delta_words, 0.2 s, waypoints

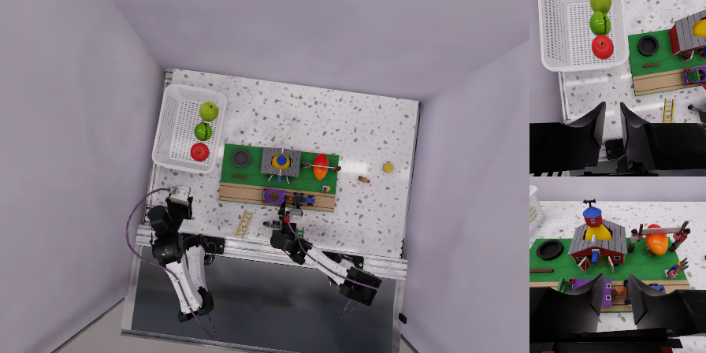R 95 1298 -42, 11 19 98, 99 0 -11, 38. L -292 1191 -32, 18 65 74, 97 1 -25, 25. Camera 1429, -1 100 4, 100 1 0

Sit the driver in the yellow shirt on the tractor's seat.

R right 14 up 51 away 38 tipnear 6 cw 3 tipleft 2 open 12 L right 0 tipaway 0
